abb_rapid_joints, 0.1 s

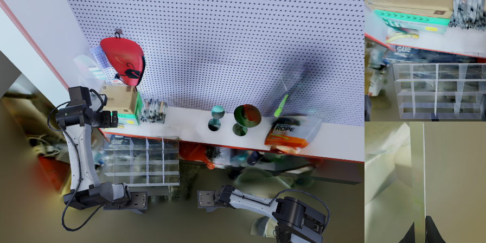R joints -122 132 60 -10 -7 -25, -170 -548 198, 3 -17 -98, -99 9 -5, 5. L joints 13 76 99 -84 5 11, 273 278 651, 49 2 -87, 1 -100 -1, 97. Camera -155 -42 1314, 53 -1 -85, -2 -100 0
T_ROB_R: MoveAbsJ [-121.6,131.8,59.7,-10.2,-6.6,-25.4], vmax, fine, tool0;
T_ROB_R: g_MoveTo 4.5;
T_ROB_L: MoveAbsJ [12.8,76.0,98.9,-83.8,5.3,11.3], vmax, fine, tool0;
T_ROB_L: g_MoveTo 97.3;

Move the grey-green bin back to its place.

T_ROB_R: MoveAbsJ [-121.5,128.4,59.9,-14.4,-6.6,-25.3], vmax, fine, tool0;
T_ROB_R: g_MoveTo 0.0;
T_ROB_L: g_MoveTo 97.8;
